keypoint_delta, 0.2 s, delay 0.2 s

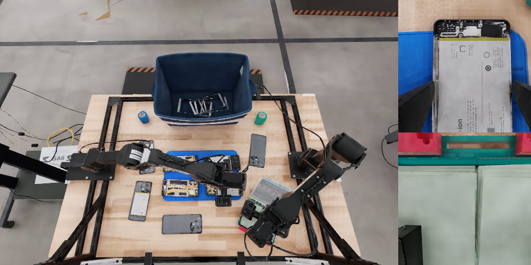R 238 902 20, -5 99 -12, -88 1 48, 66. L 118 909 157, 41 91 -2, -2 -1 -100, 69. Camera 928, -1 91 42, 100 1 0

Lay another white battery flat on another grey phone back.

R499503500509500495491500505 L501500500501501513501501486
